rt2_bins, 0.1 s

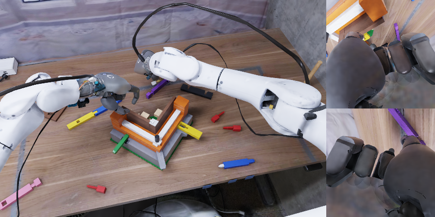R 720 -16 108, 29 -39 -87, -85 -52 -5, 24, tips -31 -141 247, -30 -175 249, -8 -135 151, 11 -139 143, 32 -146 135. L 541 88 188, -12 -25 -96, 79 -61 6, 26, tips -21 149 240, -20 182 239, 0 141 147, 18 144 139, 35 150 128. Camera 48 86 883, 55 -12 -83, -21 -98 0

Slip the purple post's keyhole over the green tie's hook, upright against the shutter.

0 128 128 126 128 128 128 189 128 128 128 128 128 128 128 128 128 128 128 128 128 128 128 128 128 128 128 128 128 177 128 128 128 128 128 128 128 128 128 128 128 128 128 128 128
